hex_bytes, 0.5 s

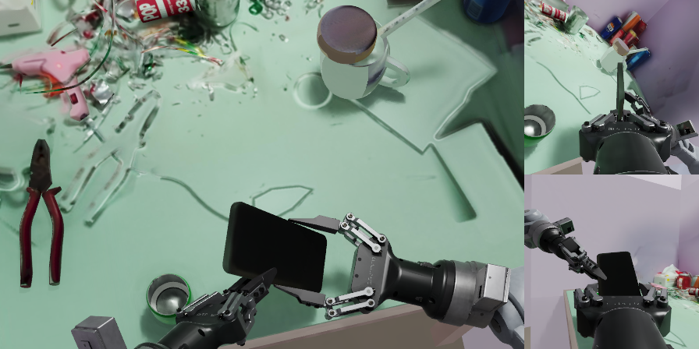R 29 902 254, -97 -9 21, 21 -3 98, 79. L 6 892 228, 59 45 67, 71 -68 -17, 9. Camera 1008, 0 93 36, 100 0 0

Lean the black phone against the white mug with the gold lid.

8068048008008008000137FE7F78048017FF7FFFFF
